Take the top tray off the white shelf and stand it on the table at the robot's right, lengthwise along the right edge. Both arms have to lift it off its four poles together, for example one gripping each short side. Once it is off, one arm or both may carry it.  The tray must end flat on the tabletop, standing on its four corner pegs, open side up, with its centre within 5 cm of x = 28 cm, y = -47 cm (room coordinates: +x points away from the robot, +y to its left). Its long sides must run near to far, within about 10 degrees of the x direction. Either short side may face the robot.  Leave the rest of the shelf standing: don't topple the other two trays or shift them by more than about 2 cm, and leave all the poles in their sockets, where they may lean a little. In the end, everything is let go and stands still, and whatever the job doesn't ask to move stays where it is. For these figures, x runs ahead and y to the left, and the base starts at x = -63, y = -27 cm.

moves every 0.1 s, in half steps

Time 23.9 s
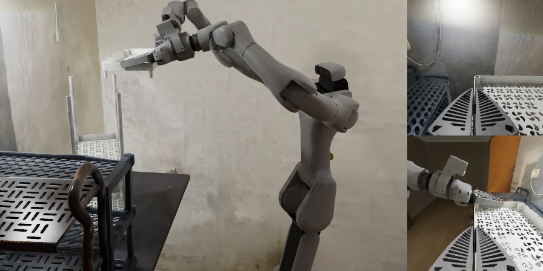C520 R462584677488537408401499512003e523607776 L432584647405530512513501599004e574584588 E500513

B485517480
B485517480
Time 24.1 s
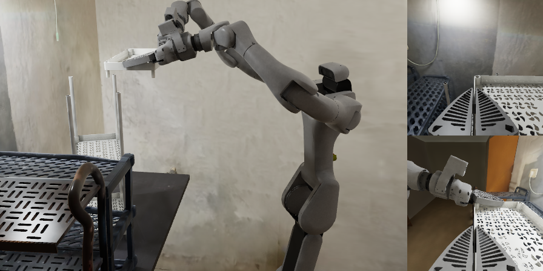C520 R463584677487537408401499514003e526607776 L433584648406530514515501599004e575584587 E500513

B484517480
B484516480
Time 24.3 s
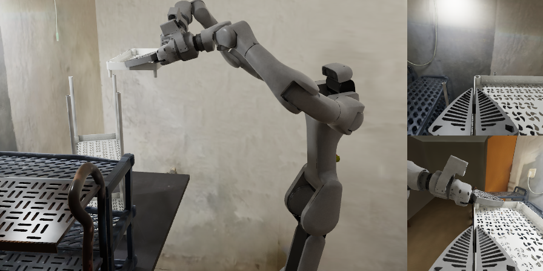C520 R466584677484537409401499516003e532607775 L435584649406530516517501599004e575584585 E500513

B484516480
B484516480
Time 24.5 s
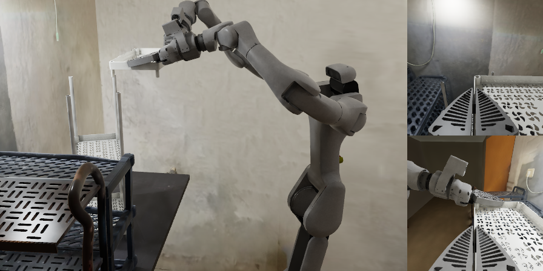C520 R468584678483537409402499518003e535607774 L437584650406530517519501598004e576584584 E500513

B485516480
B488513486
